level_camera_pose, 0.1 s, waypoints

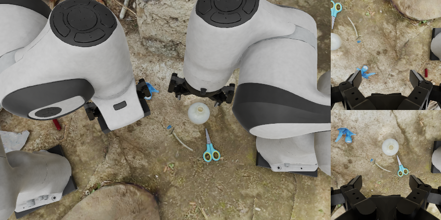R 81 548 203, 3 100 1, 98 -3 -21, 85. L -107 545 176, -5 100 1, -91 -4 -42, 85. Camera 853, 0 95 30, 100 0 0
R520637301503600501598497479085 L473636294495600501409496458085

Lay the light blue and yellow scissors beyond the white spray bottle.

R535635307 L485646292495600501409496458081
